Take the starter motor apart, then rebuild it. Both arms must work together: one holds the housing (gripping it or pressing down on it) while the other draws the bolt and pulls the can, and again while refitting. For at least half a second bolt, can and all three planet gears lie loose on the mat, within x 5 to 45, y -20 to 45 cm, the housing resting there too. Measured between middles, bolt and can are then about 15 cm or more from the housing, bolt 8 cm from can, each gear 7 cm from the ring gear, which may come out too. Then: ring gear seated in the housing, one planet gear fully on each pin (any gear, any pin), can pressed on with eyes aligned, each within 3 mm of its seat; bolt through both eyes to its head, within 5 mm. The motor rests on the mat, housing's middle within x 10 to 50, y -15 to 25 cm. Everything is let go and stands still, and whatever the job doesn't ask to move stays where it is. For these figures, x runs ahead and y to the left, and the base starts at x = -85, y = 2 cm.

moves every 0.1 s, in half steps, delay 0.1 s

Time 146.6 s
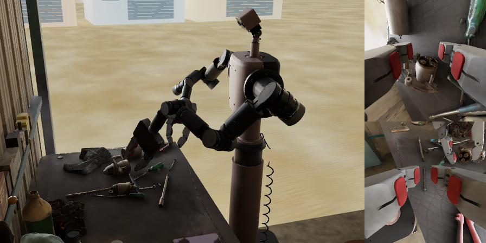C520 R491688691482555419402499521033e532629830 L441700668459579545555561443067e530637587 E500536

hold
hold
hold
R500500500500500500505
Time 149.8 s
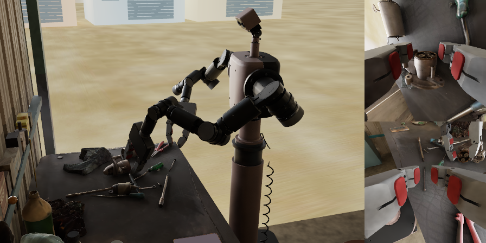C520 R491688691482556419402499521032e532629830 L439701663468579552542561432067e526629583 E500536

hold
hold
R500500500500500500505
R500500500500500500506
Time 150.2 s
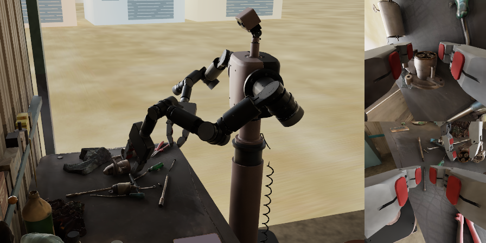C520 R491688691482556419402499521029e532629830 L439701663468579552542561432067e526629583 E500536

hold
hold
hold
hold
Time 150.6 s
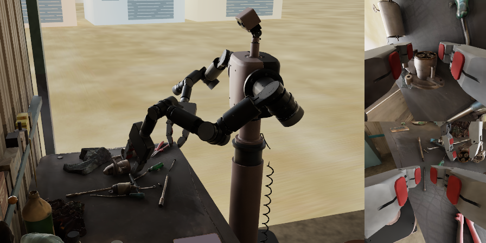C520 R491688691482556419402499521027e532629830 L439701663468579552542561432067e526629583 E500536

hold
R500500500500500500507
R500500500500500500505
hold
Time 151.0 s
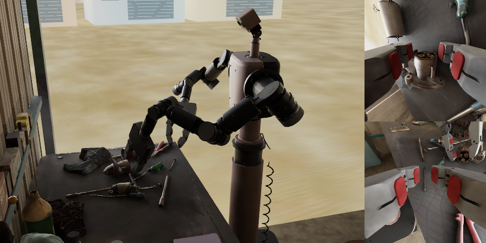C520 R491688691482556419402499521033e532629830 L439701663468579552542561432067e526629583 E500536

hold
hold
R500500500500500500505
R500500500500500500506
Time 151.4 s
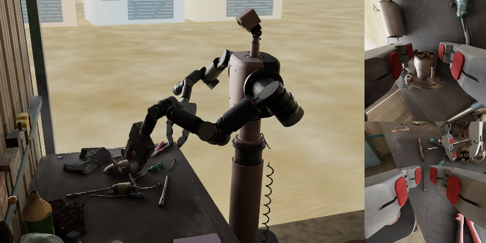C520 R491688691482556419402499521030e532629830 L439701663468579552542561432067e526629583 E500536

hold
hold
hold
hold
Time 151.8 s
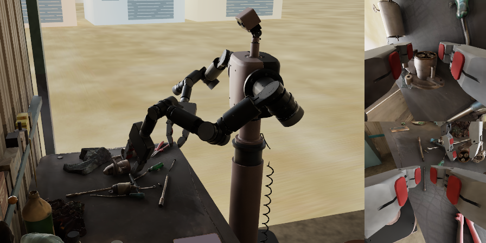C520 R491688691482556419402499521027e532629830 L439701663468579552542561432067e526629583 E500536

R500500500500500500505
R500500500500500500506
R500502500500500500505
hold
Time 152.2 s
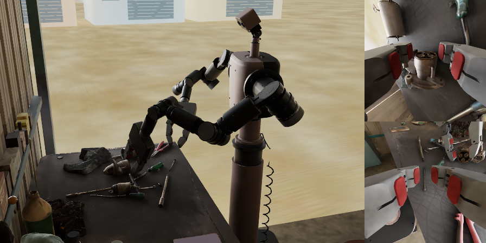C520 R491688691482556419402499521034e532629830 L439701663468579552542561432067e526629583 E500536

hold
hold
hold
R500500500500500500506
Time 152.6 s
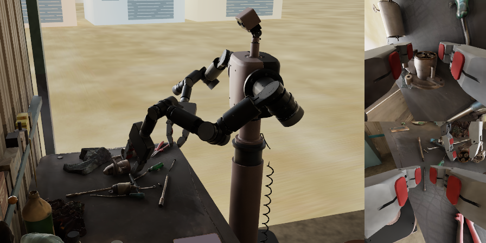C520 R491688691482556419402499521026e532629830 L439701663468579552542561432067e526629583 E500536

hold
hold
hold
hold
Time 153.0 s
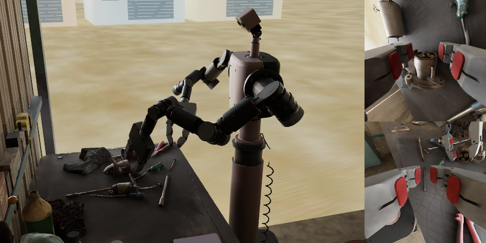C520 R491688691482556419402499521028e532629830 L439701663468579552542561433067e526629583 E500536

hold
R500500500500500500506
R498500500500500500505
hold
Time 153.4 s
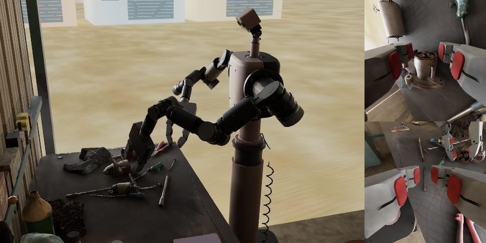C520 R491688691482556419402499521033e532629830 L439701663468579552542561433067e526629583 E500536

hold
hold
hold
R500500500500500500507
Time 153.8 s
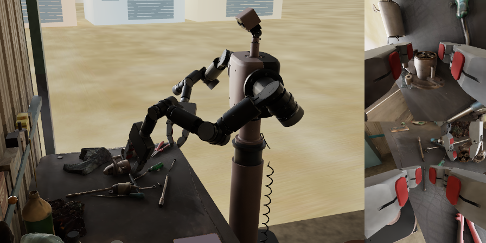C520 R491688691482556419402500521027e532629830 L439701663468579552542561433067e526629583 E500536

R500500500500500500505
hold
hold
hold
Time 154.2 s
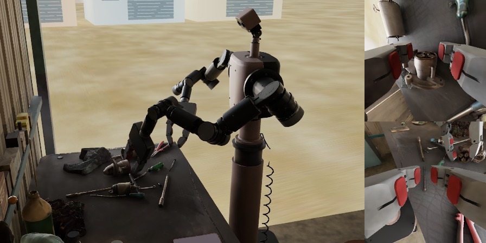C520 R491688691482556419402500521029e532629830 L439701663468579552542561433067e526629583 E500536

hold
R500500500500500500506
R500500500500500500505
hold
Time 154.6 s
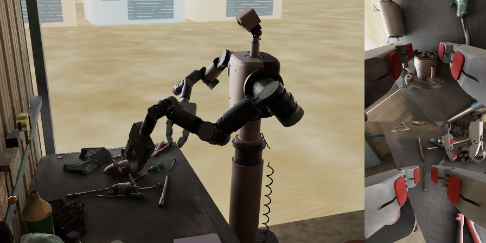C520 R491688691482556419402500521033e532629830 L439701663468579552542561433067e526629583 E500536

hold
L502502502
hold
R500500500500500500506 L500500500500500500491
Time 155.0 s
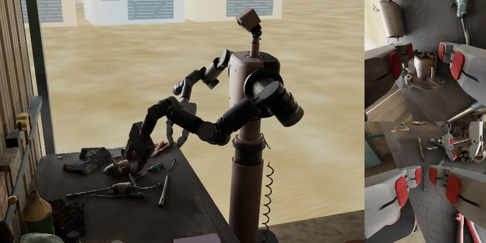C520 R491688691482556419402500521025e532629830 L439701663468579552542561433067e526629583 E500536

R500502500500500500506 L500502500500500500491
hold
hold
hold
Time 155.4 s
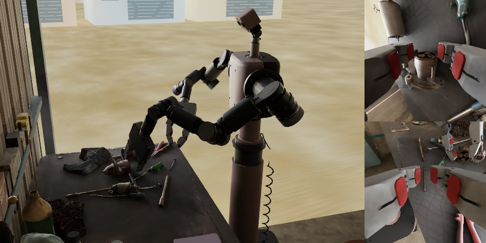C520 R491688691482556419402499521027e532629830 L439701663468579552542561433058e526629583 E500536

hold
R500500500500500500506
hold
hold
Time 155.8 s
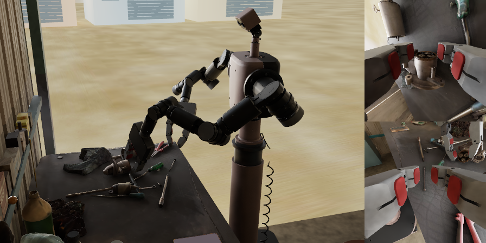C520 R491688691482556419402499521033e532629830 L439701663468579552542561433058e526629583 E500536

hold
hold
hold
R500500500500500500506
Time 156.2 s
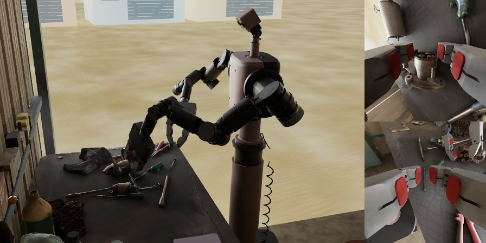C520 R491688691482556419402499521025e532629830 L439701663468579552542561433058e526629583 E500536

hold
hold
hold
hold
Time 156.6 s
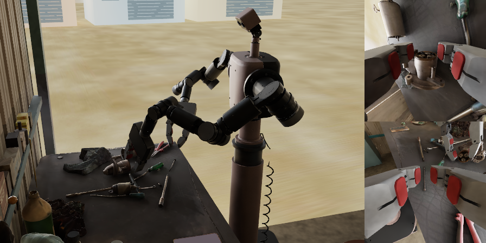C520 R491688691482556419402499521028e532629830 L439701663468579552542561433058e526629583 E500536

hold
R500500500500502500506
R500500500500500500506
hold
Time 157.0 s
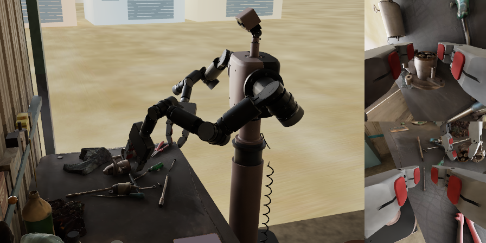C520 R491688691482556419402500522033e532629830 L439701663468579552542561433058e526629583 E500536

hold
hold
hold
R500502500500500500506
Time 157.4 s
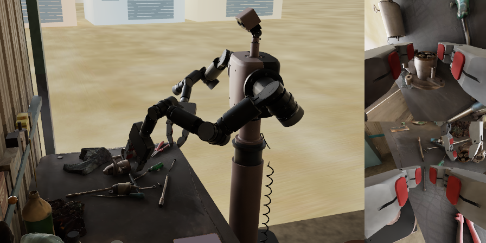C520 R491688691482556419402499521028e532629830 L439701663468579552542561433058e526629583 E500536

hold
hold
hold
hold
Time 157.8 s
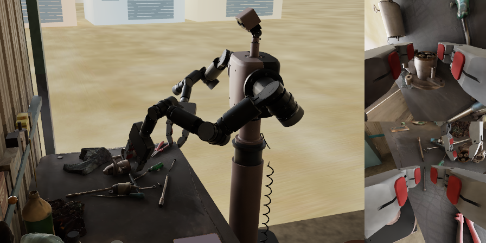C520 R491688691482556419402499521028e532629830 L439701663468579552542561433058e526629583 E500536

hold
R500500500500500500507
hold
hold
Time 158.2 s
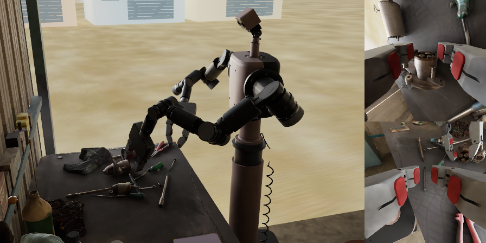C520 R491688691482556419402499521033e532629830 L439701663468579552542561433058e526629583 E500536

hold
hold
hold
R500500500500500500506
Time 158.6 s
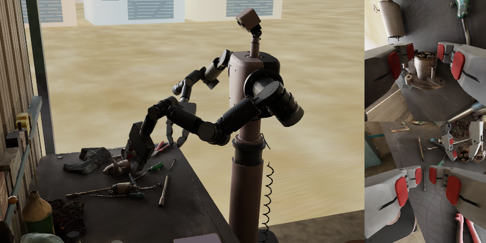C520 R491688691482556419402499521027e532629830 L439701663468579552542561433058e526629583 E500536

R500500500500500500505
hold
hold
hold
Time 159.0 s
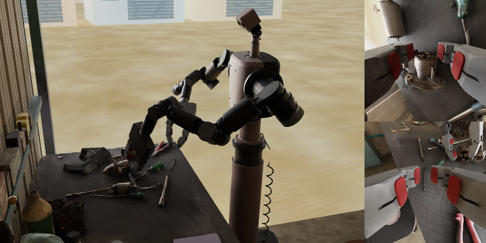C520 R491688691482556419402499521029e532629830 L439701663468579552542561433058e526629583 E500536

hold
R500500500500500500505 L500500500500500500496
R500500500500500500506
L500500500500500500509
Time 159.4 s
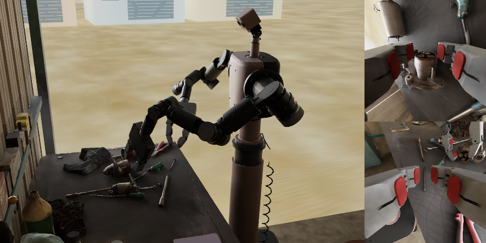C520 R491688691482556419402499521032e532629830 L439701663468579552542561433055e526629583 E500536

hold
hold
hold
R500502500500500500506
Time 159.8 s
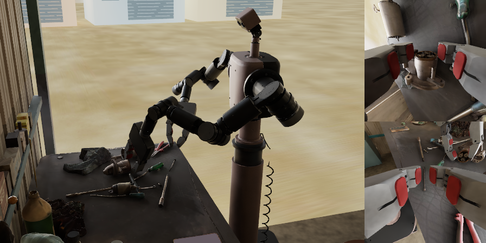C520 R491688691482556419402499521026e532629830 L439701663468579552542561433054e526629583 E500536

R500500500500500500506
hold
hold
hold
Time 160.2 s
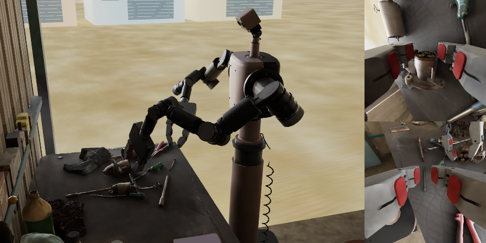C520 R491688691482556419402499521030e532629830 L439701663468579552542561433054e526629583 E500536

hold
R500502500500500500505
R500500500500500500506
hold
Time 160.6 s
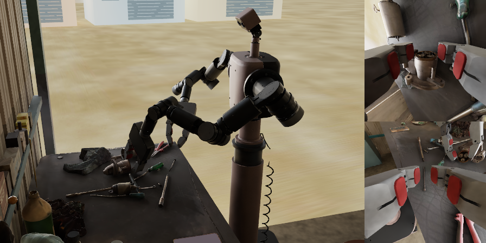C520 R491688691482556419402499521032e532629830 L439701663468579552542561433054e526629583 E500536

hold
hold
hold
R500502500500500500506
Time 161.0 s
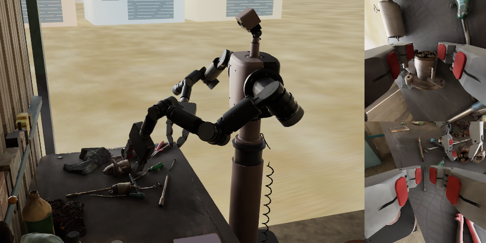C520 R491688691482556419402499521027e532629830 L439701663468579552542561433054e526629583 E500536

R500502500500500500505
hold
hold
hold
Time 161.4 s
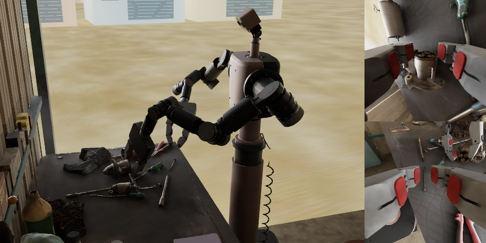C520 R491688691482556419402499521030e532629830 L439701663468579552542561433054e526629583 E500536

hold
hold
R500500500500500500506
hold
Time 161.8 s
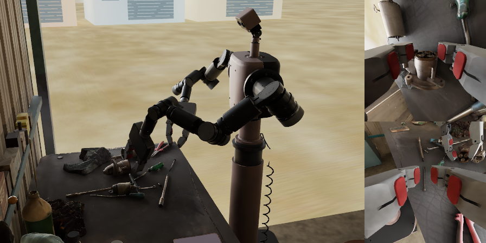C520 R491688691482556419402499521033e532629830 L439701663468579552542561433054e526629583 E500536

hold
hold
hold
R502500500500500500505
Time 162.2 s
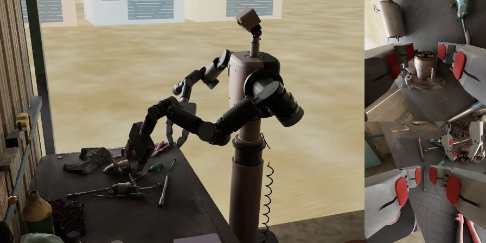C520 R491688691482556419402499521025e532629830 L439701663468579552542561433054e526629583 E500536

R500500500500500500506
hold
hold
hold
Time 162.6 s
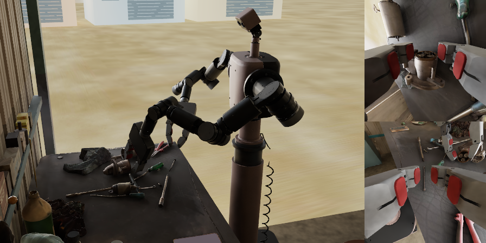C520 R491688691482556419402499521032e532629830 L439701663468579552542561433054e526629583 E500536

hold
hold
R500500500500500500506
R500500500500500500505
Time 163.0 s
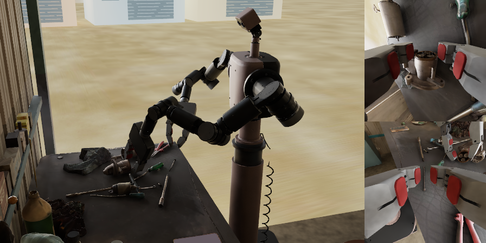C520 R491688691482556419402499521031e532629830 L439701663468579552542561433054e526629583 E500536

hold
hold
hold
hold
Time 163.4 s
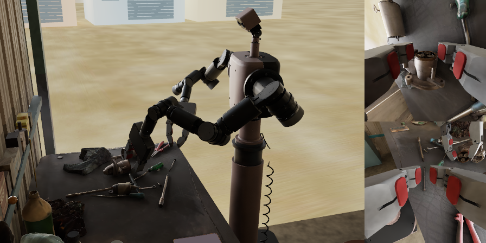C520 R491688691482556419402499521026e532629830 L439701663468579552542561433054e526629583 E500536

R500500500500500500506
R500500500500500500506
hold
hold
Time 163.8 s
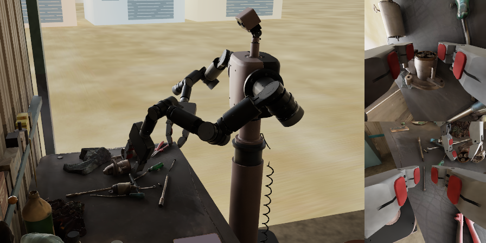C520 R491688691482556419402499521033e532629830 L439701663468579552542561433054e526629583 E500536

hold
hold
R500502500500500500505
R500502500500500500506
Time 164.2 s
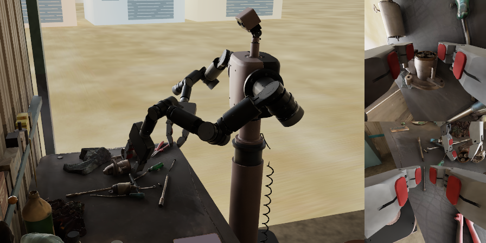C520 R491688691482556419402499521025e532629830 L439701663468579552542561433054e526629583 E500536

hold
hold
hold
hold
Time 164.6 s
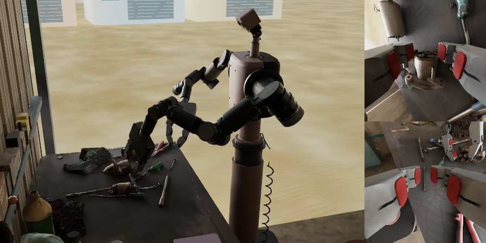C520 R491688691482556419402499521028e532629830 L439701663468579552542561433054e526629583 E500536

hold
R500500500500500500506
R500500500500500500506
hold
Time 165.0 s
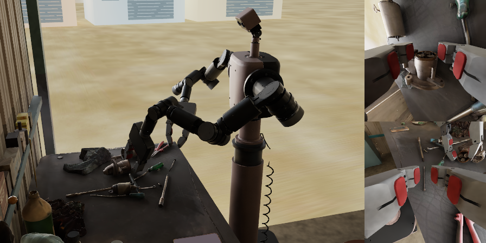C520 R491688691482556419402499521033e532629830 L439701663468579552542561433054e526629583 E500536

hold
hold
hold
R502500500500500500506
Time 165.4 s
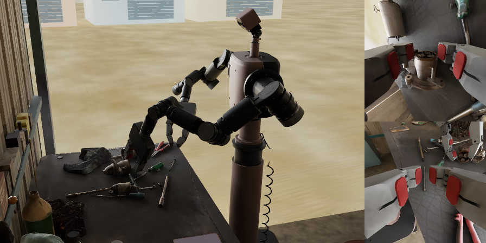C520 R491688691482556419402499521027e532629830 L439701663468579552542561433054e526629583 E500536

R500500500500500500505
hold
hold
hold
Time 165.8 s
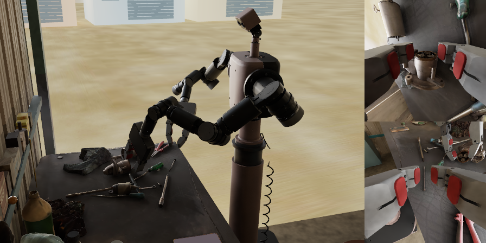C520 R491688691482556419402499521029e532629830 L439701663468579552542561433054e526629583 E500536

hold
R500500500500500500505
R500500500500500500506
hold
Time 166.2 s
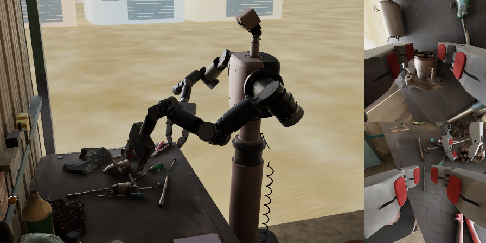C520 R491688691482556419402499521033e532629830 L439701663468579552542561433054e526629583 E500536

hold
hold
hold
R500500500500500500505
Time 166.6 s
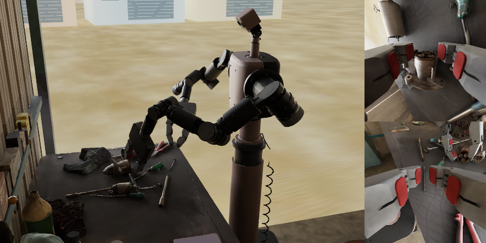C520 R491688691482556419402499521025e532629830 L439701663468579552542561433054e526629583 E500536

R500502500500500500506
hold
hold
hold
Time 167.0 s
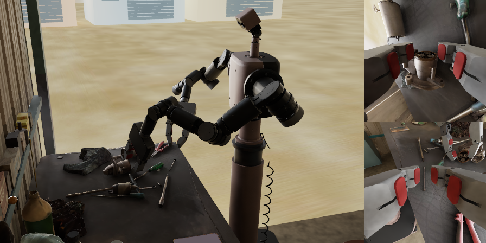C520 R491688691482556419402499521030e532629830 L439701663468579552542561433054e526629583 E500536

hold
hold
R500500500500500500507
hold
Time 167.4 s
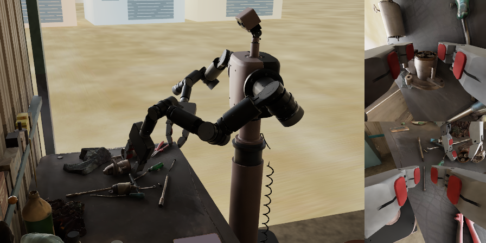C520 R491688691482556419402499521033e532629830 L439701663468579552542561433054e526629583 E500536

hold
hold
hold
R500500500500500500505
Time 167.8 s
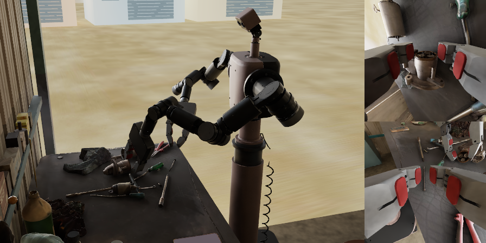C520 R491688691482556419402499521026e532629830 L439701663468579552542561433054e526629583 E500536

R500500500500500500506
R500500500500500500505
hold
hold
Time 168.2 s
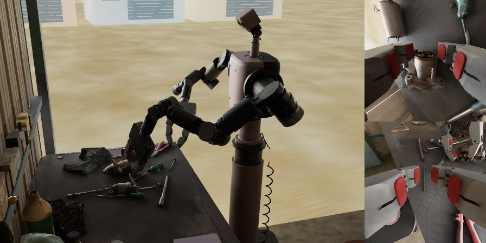C520 R491688691482556419402499521033e532629830 L439701663468579552542561433054e526629583 E500536

hold
hold
R500500500500500500505
R500500500500500500506
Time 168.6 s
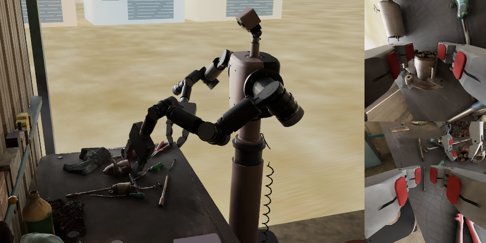C520 R491688691482556419402499521030e532629830 L439701663468579552542561433054e526629583 E500536

hold
hold
hold
hold
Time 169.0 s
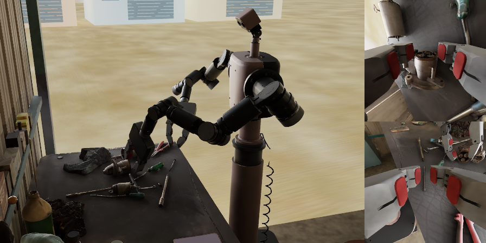C520 R491688691482556419402499521028e532629830 L439701663468579552542561433054e526629583 E500536

hold
R500500500500500500506 L504500502
L508500505
L508500505
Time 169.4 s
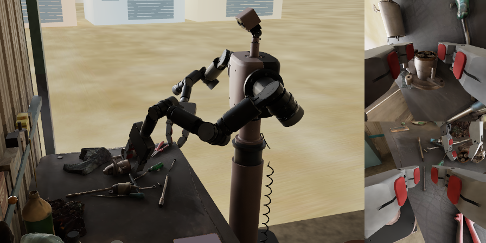C520 R491688691482556419402499521033e532629830 L440701663468579552542561433053e526629583 E500536

L508500505
L508500505
R500502500500500500506 L510502505
R502502500500500500506 L506502505
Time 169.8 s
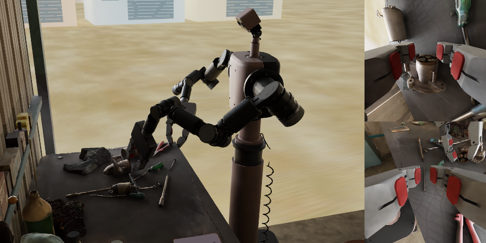C520 R491688691482556419402499521031e532629830 L442701666468579553542561433053e527630583 E500536

hold
hold
hold
hold
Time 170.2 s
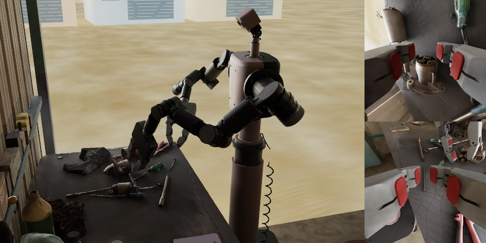C520 R491688691482556419402499521026e532629830 L442701666468579553542561433053e527631583 E500536

R500500500500500500506
R500500500500500500506
hold
hold
